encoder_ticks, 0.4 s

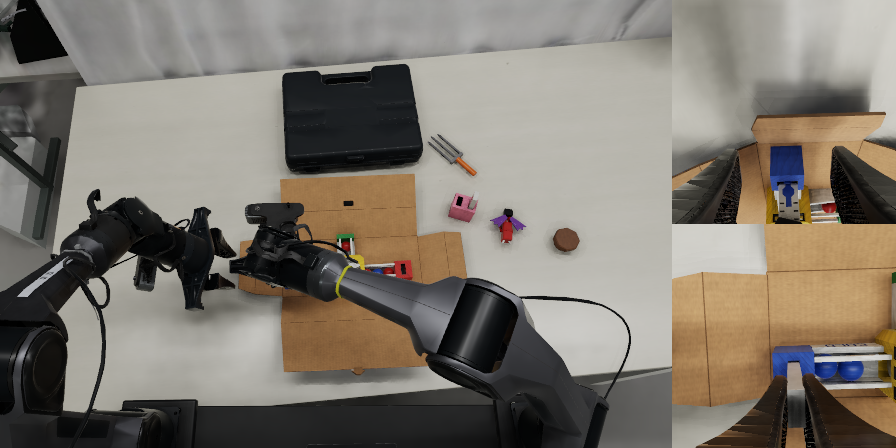R joints 59 125 -98 -14 61 67, 256 90 88, 25 1 -97, 3 -100 -1, 8. L joints -3 94 -44 -34 48 -70, 253 195 88, 1 -42 -91, 100 2 0, 48. Camera -2 1 868, 39 1 -92, -1 -100 -2
2719,3475,929,1891,2745,2811,8,2016,3120,1548,1665,2597,1249,48

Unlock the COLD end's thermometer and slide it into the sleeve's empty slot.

2719,3469,908,1892,2777,2808,0,2016,3120,1548,1665,2597,1249,48
